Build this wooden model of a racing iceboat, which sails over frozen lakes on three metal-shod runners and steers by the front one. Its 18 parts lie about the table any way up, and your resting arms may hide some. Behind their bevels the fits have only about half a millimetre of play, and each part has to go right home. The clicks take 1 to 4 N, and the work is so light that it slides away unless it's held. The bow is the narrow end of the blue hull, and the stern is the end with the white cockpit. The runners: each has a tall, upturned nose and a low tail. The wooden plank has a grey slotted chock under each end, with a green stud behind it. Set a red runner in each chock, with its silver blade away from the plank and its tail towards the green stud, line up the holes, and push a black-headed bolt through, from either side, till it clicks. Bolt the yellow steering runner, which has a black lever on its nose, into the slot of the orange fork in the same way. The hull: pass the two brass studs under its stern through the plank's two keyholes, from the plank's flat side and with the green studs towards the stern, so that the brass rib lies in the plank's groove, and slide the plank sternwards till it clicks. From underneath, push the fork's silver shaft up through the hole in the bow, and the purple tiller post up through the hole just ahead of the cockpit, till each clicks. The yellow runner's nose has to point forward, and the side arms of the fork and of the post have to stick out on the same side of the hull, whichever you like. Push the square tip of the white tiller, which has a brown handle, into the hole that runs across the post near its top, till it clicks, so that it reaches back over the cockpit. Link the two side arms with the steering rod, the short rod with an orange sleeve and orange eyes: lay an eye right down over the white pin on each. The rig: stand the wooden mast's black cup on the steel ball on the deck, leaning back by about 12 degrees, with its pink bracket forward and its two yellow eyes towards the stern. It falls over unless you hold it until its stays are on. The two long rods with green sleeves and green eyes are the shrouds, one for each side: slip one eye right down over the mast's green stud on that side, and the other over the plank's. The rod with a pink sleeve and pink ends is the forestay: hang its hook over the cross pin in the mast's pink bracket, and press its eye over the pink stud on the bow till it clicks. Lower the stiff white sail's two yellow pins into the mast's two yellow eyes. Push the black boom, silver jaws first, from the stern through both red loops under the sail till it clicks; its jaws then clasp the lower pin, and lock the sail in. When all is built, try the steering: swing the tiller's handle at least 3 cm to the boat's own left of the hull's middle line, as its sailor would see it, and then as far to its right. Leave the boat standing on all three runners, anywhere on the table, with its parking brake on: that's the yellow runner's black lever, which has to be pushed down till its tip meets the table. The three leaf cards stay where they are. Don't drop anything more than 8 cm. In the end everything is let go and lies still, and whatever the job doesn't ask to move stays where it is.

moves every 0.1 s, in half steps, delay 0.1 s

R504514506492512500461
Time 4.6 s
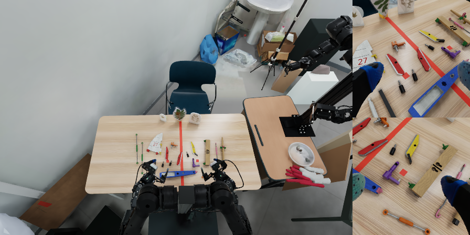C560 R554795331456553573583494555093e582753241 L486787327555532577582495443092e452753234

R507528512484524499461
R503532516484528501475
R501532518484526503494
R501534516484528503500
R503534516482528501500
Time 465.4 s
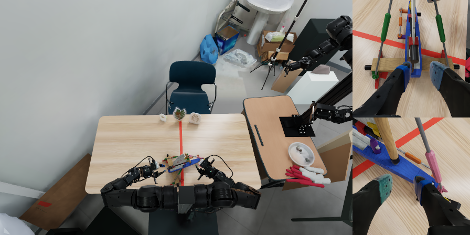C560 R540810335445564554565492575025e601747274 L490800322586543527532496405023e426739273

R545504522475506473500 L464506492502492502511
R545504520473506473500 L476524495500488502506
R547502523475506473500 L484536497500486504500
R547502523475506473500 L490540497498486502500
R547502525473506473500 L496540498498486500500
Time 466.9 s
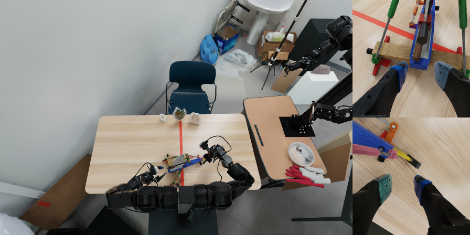C560 R558811347487598513569500572025e595749293 L490813323581538546551497414034e430748271

R528504501485504485500 L504514508
R520504499491504489500 L500512506
R516504497494504494500 L496510504
R516506493494504496500 L492510502
R516504493496504496500 L492508502
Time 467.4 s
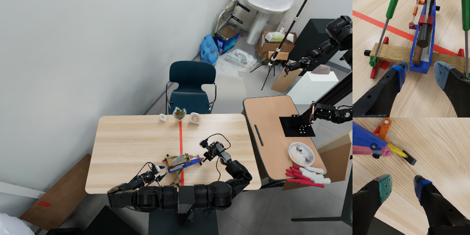C560 R560812348491599508570500572025e593750296 L492814324580538546551496414034e431749272

R514504493496504496500 L492508502
R516504493496504496500 L494508502e502504492
R516504493496504496500 L492508502e502504492
R516504493496504496500 L494508500
R516504493496504496500 L494510498
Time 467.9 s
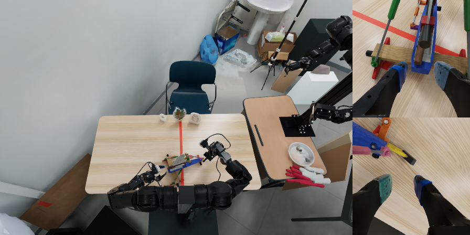C560 R560812348491599508570500572025e593750296 L492813324580538546551497414034e431750271

R516504493496504496500 L494510500
R516504493496504496500 L494508500
R516502493496504496500 L492508500
R512502495 L492508500
R510502495 L492510500
R508502496 L492510500
R508502496 L492508500
R508502496 L492508500
R508502496 L492508500
R508502496 L492508500
R508502496 L492508500
R508502496 L494508500
R506502496 L494508500
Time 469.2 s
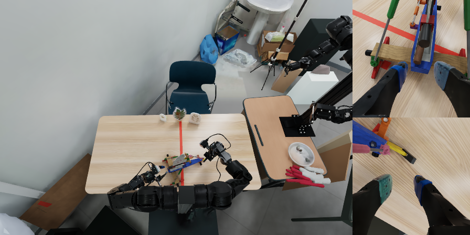C560 R560812347492599507570500571025e593750296 L492814324580538546551497414034e431750271

R504500498 L494506500
L494506500
L496506500
L496506500
L494506500
L496506500
L496506500
L494506500
L494506500
L496506500
L496506500
R500506504 L496506500
R500510506502500496500 L496504500
R496514508 L496504500
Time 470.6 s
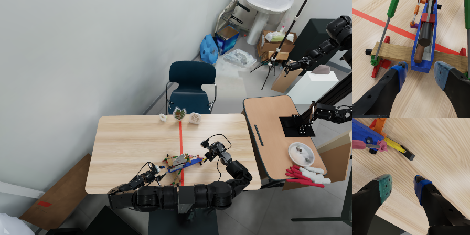C560 R562813347495600507571499570025e593750296 L491814324580539546551497414034e431750271

R490512507 L496504500
R494508504 L496504500
R496502502 L496504500
R494502502 L496504500
R494502502 L496504500
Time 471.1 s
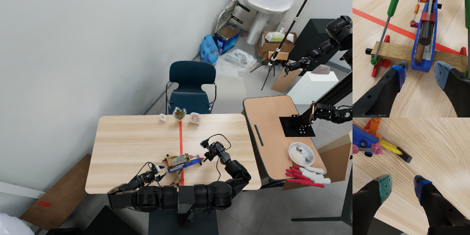C560 R562814348495600507571499570025e592751297 L491815324579539546551497414034e432751271

R494502500 L496504500
R494500500 L498502500
R494500500
R496502500
R496502500
R496502500 L496502500
R496502502
R496502500
R494500500
R496500500
L510510505
L519520511502498502500
L525526513
L525524515
L515516515502498504488
L511510511500500502488
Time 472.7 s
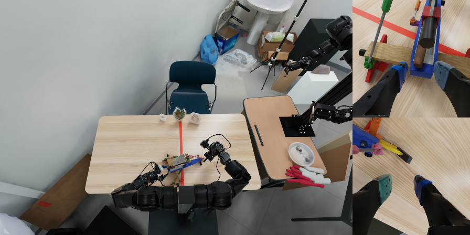C560 R562815348495600507571499570025e592751297 L496819327579540547552498415029e435755272

L506504506500500502493
L500504502
L495504514
L492504530
L491504528
